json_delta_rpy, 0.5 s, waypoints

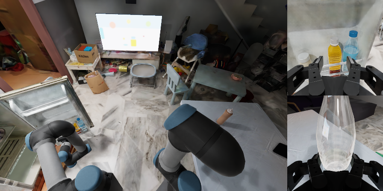R 162 -523 865, -49 -70 -52, -82 58 1, 56. L 423 713 511, 88 32 -36, 35 -94 2, 49. Camera -115 -9 1678, 69 2 -72, 5 -100 3

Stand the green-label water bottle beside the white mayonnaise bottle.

{"right": {"position": {"x": 1.3, "y": -0.8, "z": 42.8}, "rotation": {"roll": -0.2, "pitch": -0.3, "yaw": 0.0}, "grip": 0.19}, "left": {"position": {"x": -30.6, "y": -9.5, "z": 27.6}, "rotation": {"roll": 0.1, "pitch": -0.2, "yaw": 0.0}, "grip": 0.80}}
